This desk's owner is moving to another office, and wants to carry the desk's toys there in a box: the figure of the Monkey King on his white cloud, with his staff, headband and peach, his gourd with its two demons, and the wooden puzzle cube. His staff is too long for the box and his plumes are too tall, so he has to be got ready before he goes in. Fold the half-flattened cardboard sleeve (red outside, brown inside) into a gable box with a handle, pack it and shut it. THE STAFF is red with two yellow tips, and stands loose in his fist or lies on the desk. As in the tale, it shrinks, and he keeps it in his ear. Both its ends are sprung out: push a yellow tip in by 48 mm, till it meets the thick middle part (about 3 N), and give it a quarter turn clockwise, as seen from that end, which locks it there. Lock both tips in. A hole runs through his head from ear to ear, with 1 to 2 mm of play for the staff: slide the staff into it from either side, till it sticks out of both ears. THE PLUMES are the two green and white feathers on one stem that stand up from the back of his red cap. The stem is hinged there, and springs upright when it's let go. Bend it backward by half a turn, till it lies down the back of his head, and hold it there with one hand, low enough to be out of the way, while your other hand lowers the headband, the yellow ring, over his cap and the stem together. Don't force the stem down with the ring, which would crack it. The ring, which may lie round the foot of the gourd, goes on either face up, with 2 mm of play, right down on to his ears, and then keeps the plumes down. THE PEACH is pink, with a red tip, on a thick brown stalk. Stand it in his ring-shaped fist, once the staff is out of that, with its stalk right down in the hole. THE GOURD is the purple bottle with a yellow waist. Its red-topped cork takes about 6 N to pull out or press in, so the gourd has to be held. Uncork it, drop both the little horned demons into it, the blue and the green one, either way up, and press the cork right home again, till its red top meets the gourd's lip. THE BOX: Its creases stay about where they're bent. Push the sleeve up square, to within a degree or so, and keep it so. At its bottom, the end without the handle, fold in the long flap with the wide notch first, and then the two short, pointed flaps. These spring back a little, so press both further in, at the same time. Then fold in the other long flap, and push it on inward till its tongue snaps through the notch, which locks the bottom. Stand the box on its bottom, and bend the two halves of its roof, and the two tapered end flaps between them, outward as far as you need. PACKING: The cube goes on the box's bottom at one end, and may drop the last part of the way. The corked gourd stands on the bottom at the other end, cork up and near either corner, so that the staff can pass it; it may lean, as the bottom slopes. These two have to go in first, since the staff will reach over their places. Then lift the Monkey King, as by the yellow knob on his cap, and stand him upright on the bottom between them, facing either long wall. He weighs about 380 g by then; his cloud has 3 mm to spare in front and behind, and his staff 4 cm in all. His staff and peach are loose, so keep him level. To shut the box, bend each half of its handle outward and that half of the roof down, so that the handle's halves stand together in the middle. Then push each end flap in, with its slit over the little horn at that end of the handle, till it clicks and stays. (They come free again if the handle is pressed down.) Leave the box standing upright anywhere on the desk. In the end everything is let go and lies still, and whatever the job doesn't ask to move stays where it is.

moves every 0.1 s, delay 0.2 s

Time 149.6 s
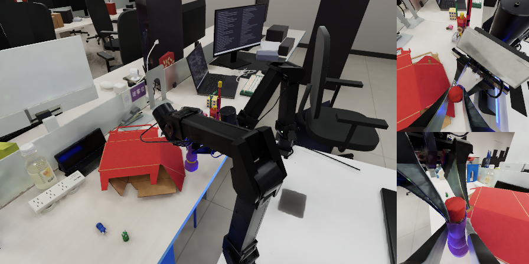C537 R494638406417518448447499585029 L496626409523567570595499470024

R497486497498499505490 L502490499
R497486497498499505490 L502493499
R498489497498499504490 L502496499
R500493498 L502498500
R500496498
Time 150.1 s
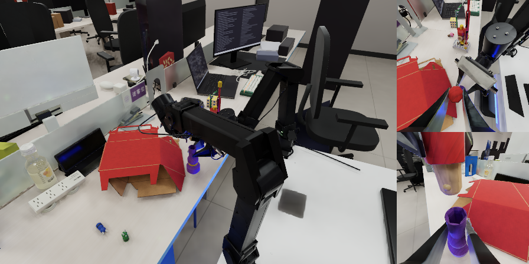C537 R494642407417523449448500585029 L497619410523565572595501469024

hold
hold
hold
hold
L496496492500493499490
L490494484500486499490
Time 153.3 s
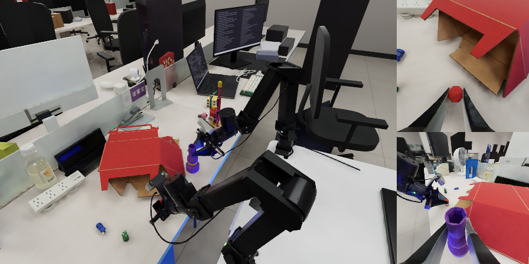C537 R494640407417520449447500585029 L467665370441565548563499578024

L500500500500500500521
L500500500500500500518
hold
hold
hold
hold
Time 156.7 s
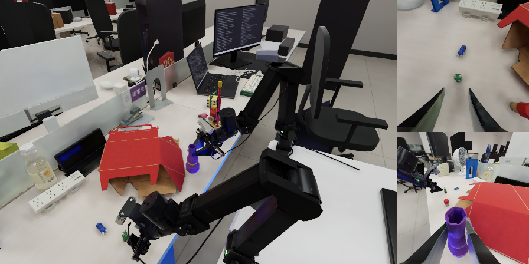C537 R494640407417520449447500585029 L450662341428566520527500596043

L487506503
L494502502
L498501501
hold
hold
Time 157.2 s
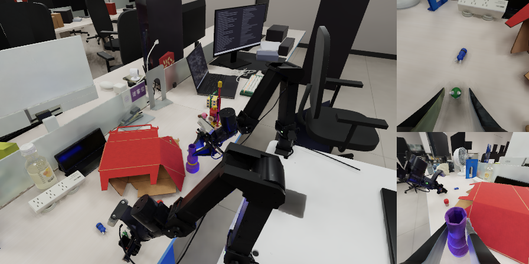C537 R494640407417520449447500585029 L444666342427565521528500596043

hold
L500501500500500500460
L500501500500499500460
L500501500500499500470
L501501499500499500484
L501501499500500500484
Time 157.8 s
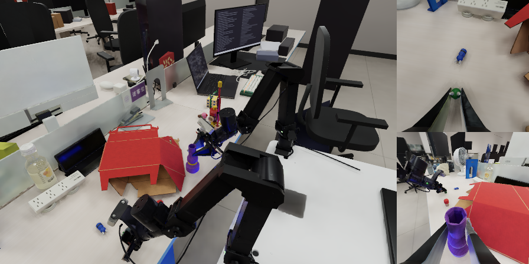C537 R494640407417520449447500585029 L444666343426565521527501596017

L501501499500500500484
hold
hold
hold
hold
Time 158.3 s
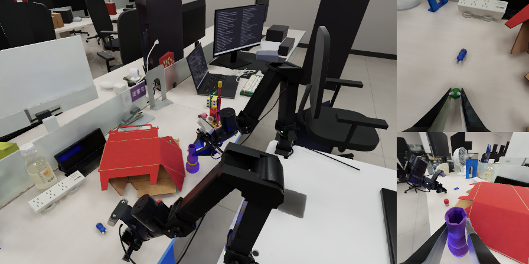C537 R494640407417520449447500585029 L444666343426564520527501596017

L501494500
L500487500
L502474504500503500490
L504464507500506500490
L516463522499520499490
L526467534499533498490
L536471547499538498490
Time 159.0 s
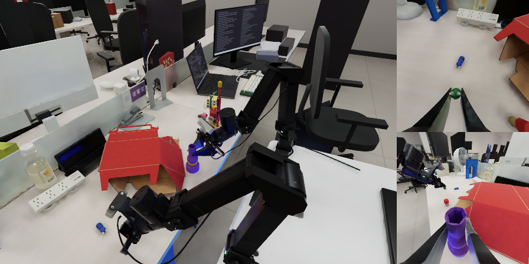C537 R494640407417520449447500585029 L445656344427563524532500595017

L541471552499537499490
L543472555499534500490
L543473554499531500490
L542474553499530500490
L543475553499529499490
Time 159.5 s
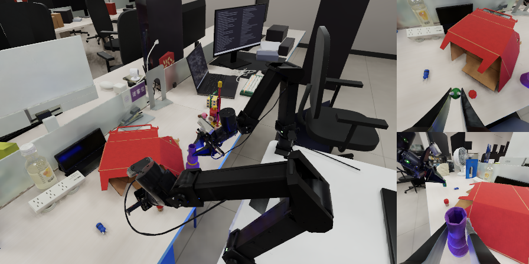C537 R494640407417520449447500585029 L461641366450564558576501566017

L543476553500530499490
L544478553500530499490
L544479553500532500490
L545480554500534500490
L540485547500537500490
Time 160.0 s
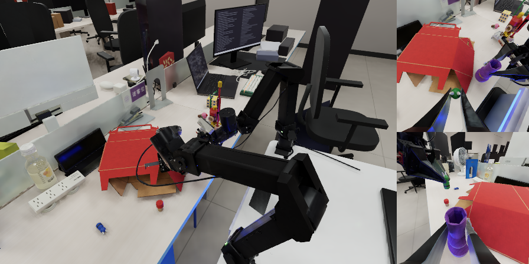C537 R494640407417520449447500585029 L480630391482565574597500524017

L536490540500538500490
L526497525500529500490
L520500515501520500490
L511499506501510500490
L506497503501505500490
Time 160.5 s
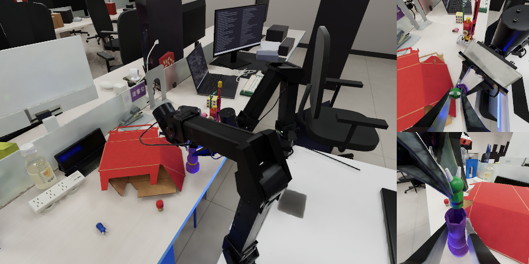C537 R494640407417520449447500585029 L495626409519566573597500475017

L504497501
L504497501
L504497501
L504497501
L503498501
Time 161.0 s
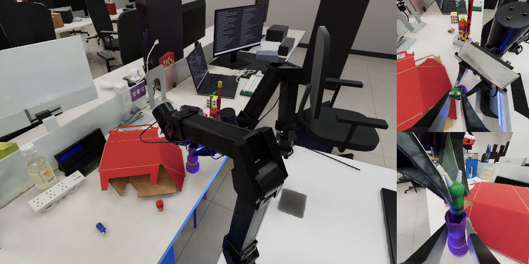C537 R494640407417520449447500585029 L496626410522566572595501470017

L502499501
hold
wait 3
L500501500505499498490
L499503499510499495490
L498506499510499496490
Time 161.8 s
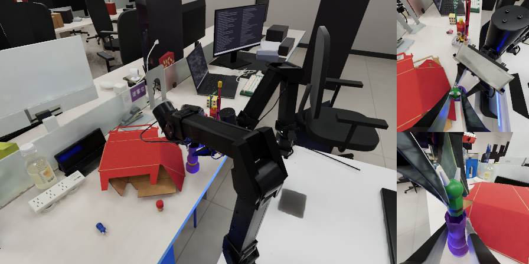C537 R494640407417520449447500585029 L497626410524565572595500468017

L498507501507499498490
L499506502504499500490
L499504501
L499503500
R501498499 L500502500
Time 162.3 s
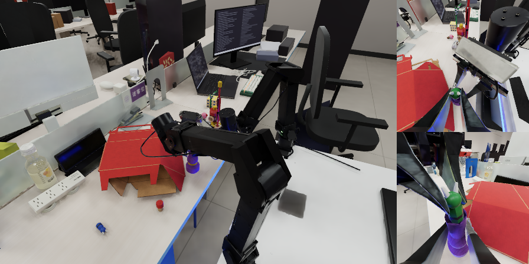C537 R494641407417521449448500585029 L497629410526556579595500469017

R501498499 L500502499
R501497499
R500497499
R500498499 L499502500
R500498499
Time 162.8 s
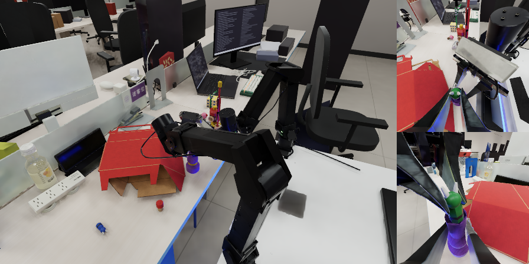C537 R494641407417521449448500585029 L497629410526556579595500469017

R500498499
R500498499
R500498499
hold
hold
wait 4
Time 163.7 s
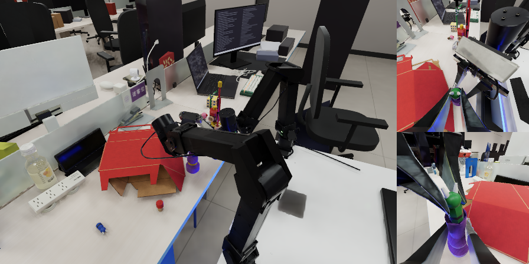C537 R494641407417521449448500585029 L497630410525556579595500470017

hold
L500500500500500500526
L500500500500500500526
L500500500500500499521
R499509507502504496490 L501497500
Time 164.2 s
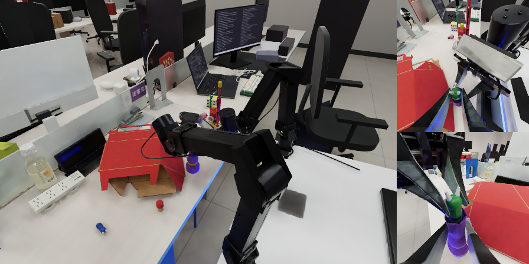C537 R495640406417519447446500584029 L496630410525556579595500470029

R499510507502504496490 L502497500
R499508505502503497490 L502497500
R500505503 L502497500
R500503502 L501498500
R500502501
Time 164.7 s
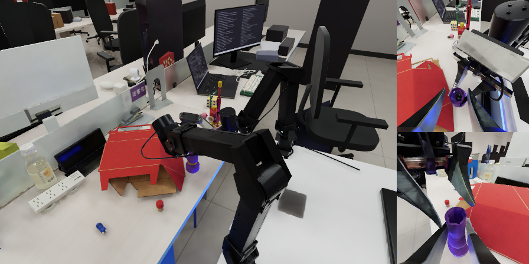C537 R494640406417520448447500585029 L497630410525556579595499470041

L497487491
L494477483
L489479477495489491500
L487489476489479481500
L484499477485469472500
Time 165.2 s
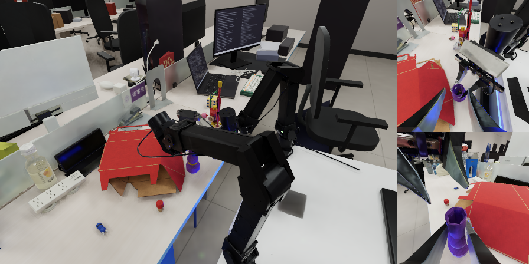C537 R494640407417521449448500585029 L495625406525556579596497472041

L481503478484464469500
L477507477485461469500
L475508475486460469500
L472510473488459469500
L471511472489459470500
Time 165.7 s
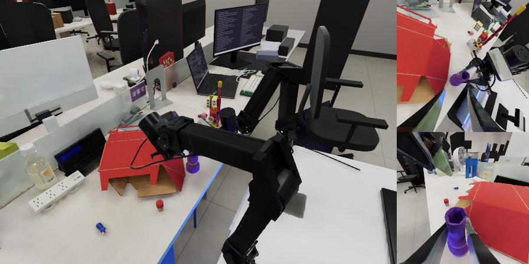C537 R494640407417521449448500585029 L487623396512564576587457523041

L469513470490458471500
L467516470491458471500
L466518469492457471500
L465518468492457472500
L465519467494456473500
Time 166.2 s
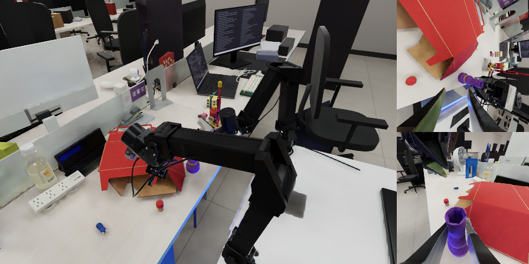C537 R494640407417521449448500585029 L473628384497573568528435571041

L465520467495455474500
L465521468495454475500
L465520468496454476500
L466521469497453477500
L466521469498453478500
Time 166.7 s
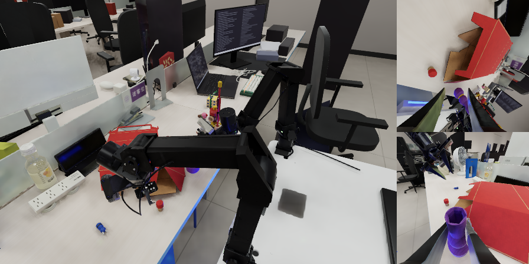C537 R494640407417521449448500585029 L456636370487582556451446568041

L467521471498452479500
L467521471498451480500
L470521473499451481500
L472521474500450483500
L475520477500449484500
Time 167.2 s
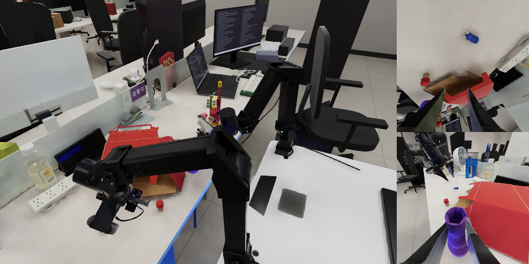C537 R494640407417521449448500585029 L441645357481589541405473514041

L477519479500449485500
L480518482500450486500
L483518484500451487500
L488516488499464491500
L492516492499478495500
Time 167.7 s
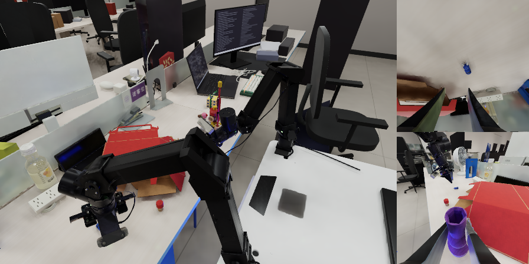C537 R494640407417521449448500585029 L430654349478594526418496443041

L495510495499490498500
L498505496498496499500
L500503496498498499500
L501502496
L501503496
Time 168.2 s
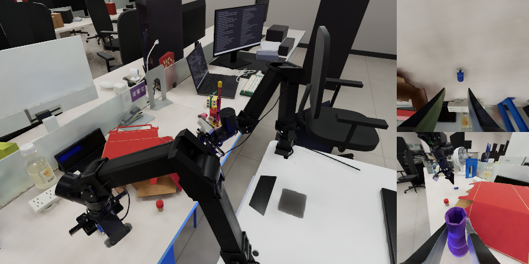C537 R494640407417521449448500585029 L427658348478595521435501424041

L501503496
L501503496
L501501497
hold
hold
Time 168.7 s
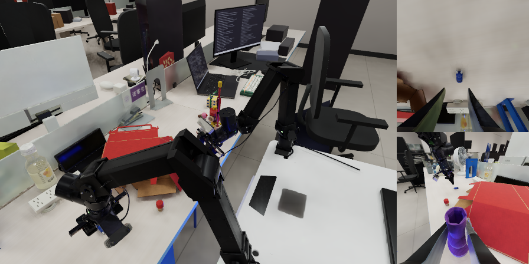C537 R494640407417521449448500585029 L427658347478596519436501423041

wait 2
L498506501
L496512503499502499500
L492521505
L491524507499503500500
L491520506
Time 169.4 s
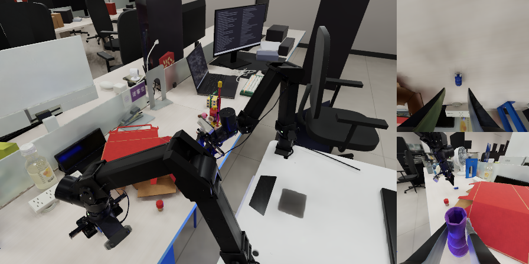C537 R494640407417521449448500585029 L427662347480596518436501423041

L493516505
L496511504
L497507503
L499504502
L499502501
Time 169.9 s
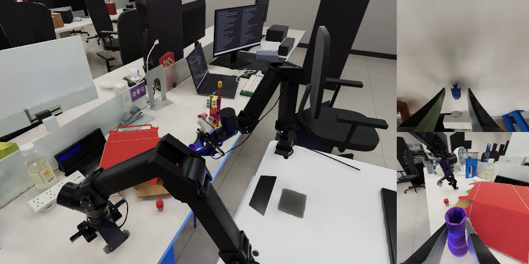C537 R494640407417521449448500585029 L424670349480596518435501424041

hold
hold
L500500501500501500460
L500501501500501500460
L500500501500501500473
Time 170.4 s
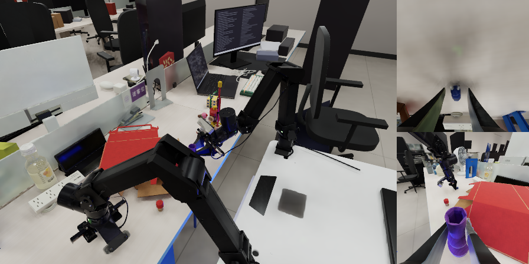C537 R494640407417521449448500585029 L424670349480596518434501424034

L500500501500501500484
L500500501500500500484
L500500501500500500484
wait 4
L500493500
L500486500
L503474502500506501490
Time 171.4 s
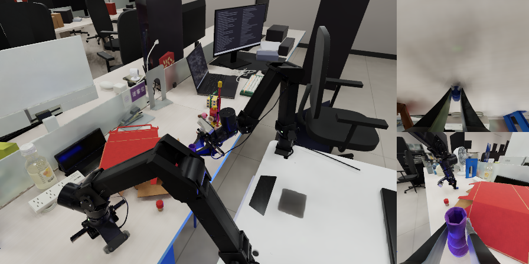C537 R494640407417521449448500585029 L424670349480596518434500425017

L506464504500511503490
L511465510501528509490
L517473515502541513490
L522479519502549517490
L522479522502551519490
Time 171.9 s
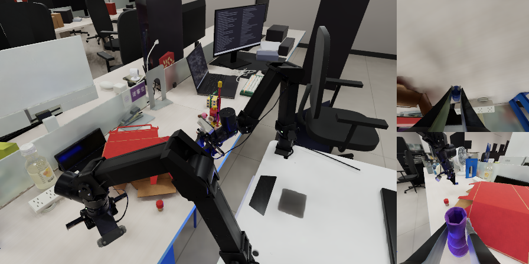C537 R494640407417521449448500585029 L426659351478595523420496440017

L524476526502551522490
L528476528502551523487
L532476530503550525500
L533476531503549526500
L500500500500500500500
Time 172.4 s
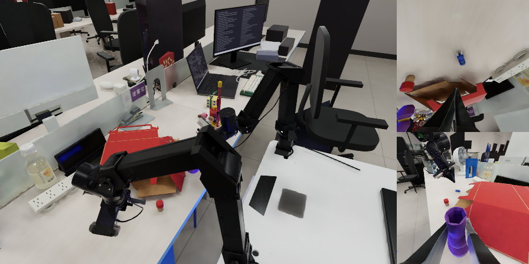C537 R494640407417521449448500585029 L439650362478587544405471511000

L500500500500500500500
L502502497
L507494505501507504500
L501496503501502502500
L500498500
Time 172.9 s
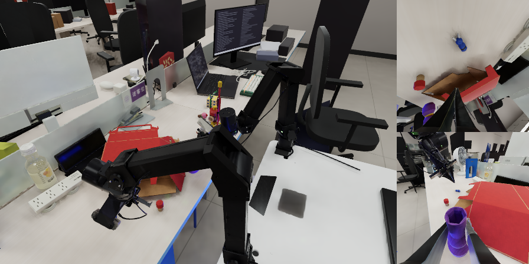C537 R494640407417521449448500585029 L444648366480585550413462530000

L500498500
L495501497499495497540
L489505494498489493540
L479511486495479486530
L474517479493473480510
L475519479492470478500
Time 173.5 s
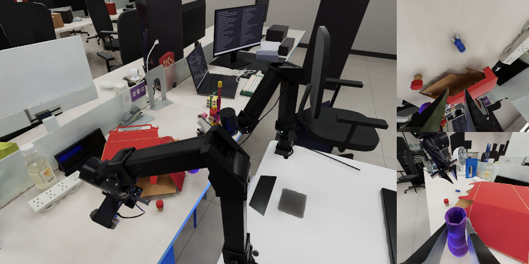C537 R494640407417521449448500585029 L441648365481586547409466525034

L480521482493470477500
L489519490495476482500
L496517495496483487500
L500509498497491493500
L501504499498496497500
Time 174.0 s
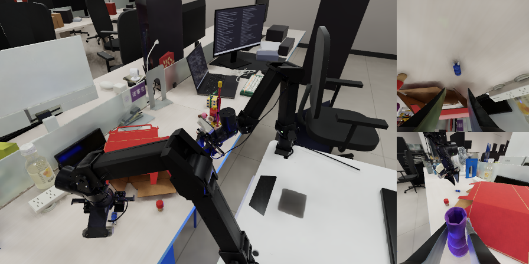C537 R494640407417521449448500585029 L431657359491594532401495489039

L501501499
hold
hold
L501501499
hold
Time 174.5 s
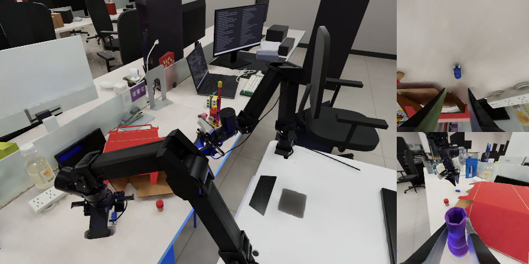C537 R494640407417521449448500585029 L431658359493595530401498484039

hold
hold
hold
L500507502
L500513504499501500500
L499522507499502500500
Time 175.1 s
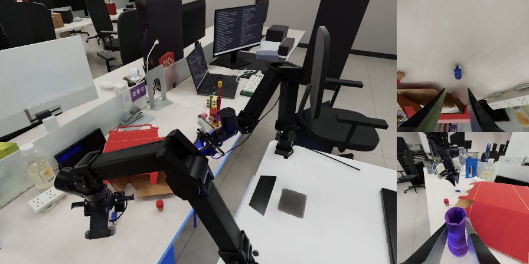C537 R494640407417521449448500585029 L431658358493595530401498483039

L498525508498503500500
L497522507
L497517505
L498511502
L499507501
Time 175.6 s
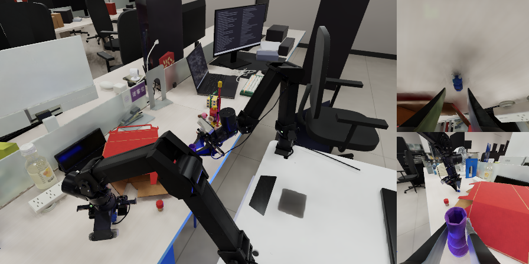C537 R494640407417521449448500585029 L431668361495596528401499486039

L499503501
L499502501
hold
hold
L500501500500500500461
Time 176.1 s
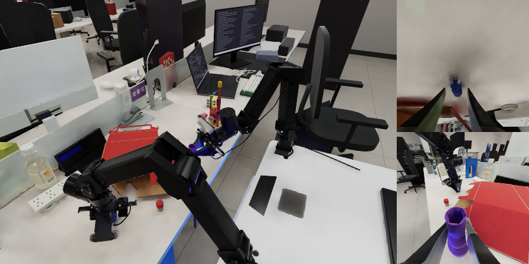C537 R494640407417521449448500585029 L430670362495596528401499486039

L500501500500500500461
L500500500500500500474
L500500500500500500484
L500500500500500500484
L500500500500500500484
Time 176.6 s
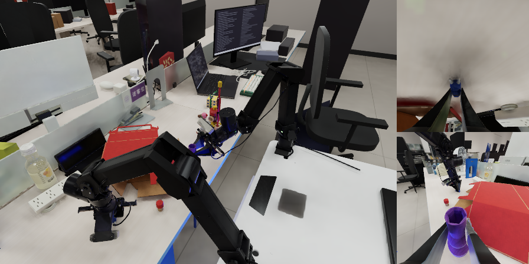C537 R494640407417521449448500585029 L430670362495596528401499486017

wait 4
L500500500500500500514
L500500500500500500510
L500502498500499500508
L500504496500497499500
L500504496
L500502496
L500501498
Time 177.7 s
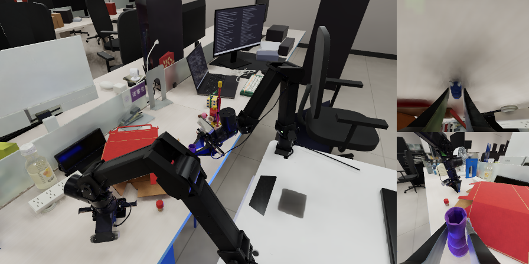C537 R494640407417521449448500585029 L430671362495596527401499485026

L500501498
L500501498
L500501498
L500501498
L500501498
L500501498
L500501498
L500501498
L500501498
L500501498
L500501498
hold
L500501498499500499474
L500501498499500499474
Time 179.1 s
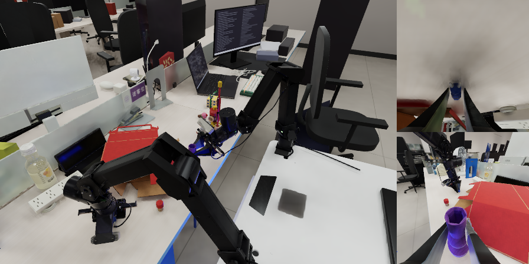C537 R494640407417521449448500585029 L430671361495596528401499484026

L501501500499500499484
L501500501500500499484
L501500501500500499484
hold
hold
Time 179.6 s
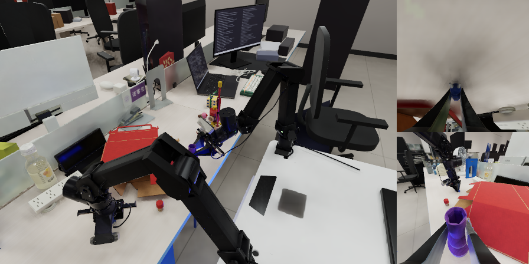C537 R494640407417521449448500585029 L430671361495596527401499484017

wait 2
L501493501
L501486501
L504472504502506503490
L504459509505513507490
L509458516510528514490
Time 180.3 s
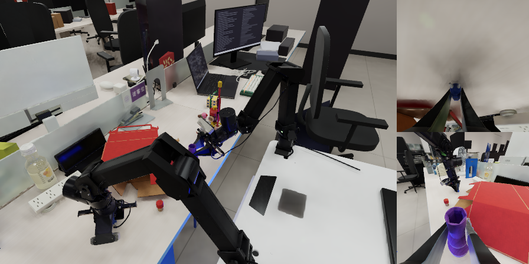C537 R494640407417521449448500585029 L432670359497597525401501484017

L514465521513541519490
L522470527514548523490
L524468531514550526490
L527465535514550529490
L530465537515550530490
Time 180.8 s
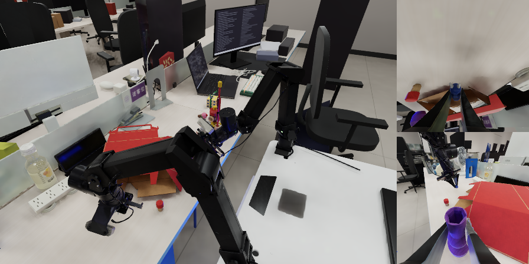C537 R494640407417521449448500585029 L439657364493592538407481530016

L534465538515548531490
L536465539515547532490
L538464540516546534490
L539464540516546535490
L540465540517545536490
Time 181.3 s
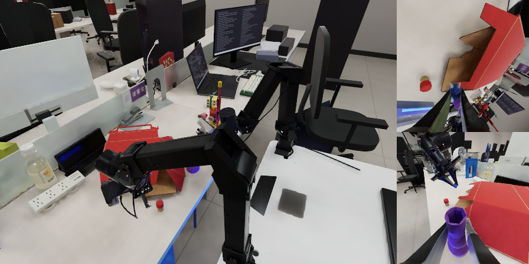C537 R494640407417521449448500585029 L456646378493581559464443574016

L540466540517544536490
L540468538518542537490
L540468537520541538490
L538469535521540539490
L536470533522540540490
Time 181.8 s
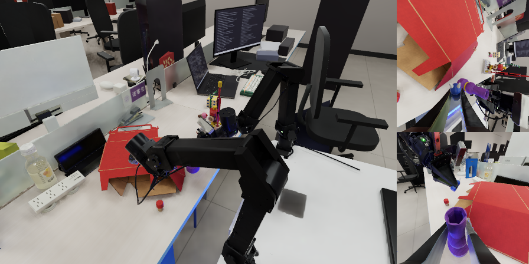C537 R494640407417521449448500585029 L476636393501566575543432559016

L533473530523539540490
L531475527524538540490
L527478522525536540490
L524480519526534539490
L518485514521526529490
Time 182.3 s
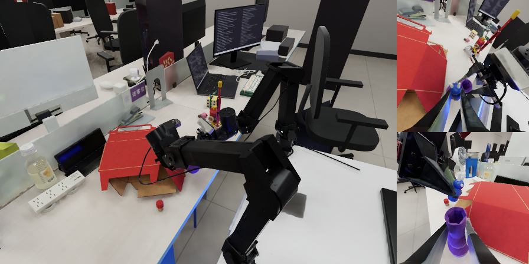C537 R494640407417521449448500585029 L490630405516548586593463503016

L514488510517518521490
L510489506511511511490
L507488504508507506490
L505487503507505503490
L505487503506505502490
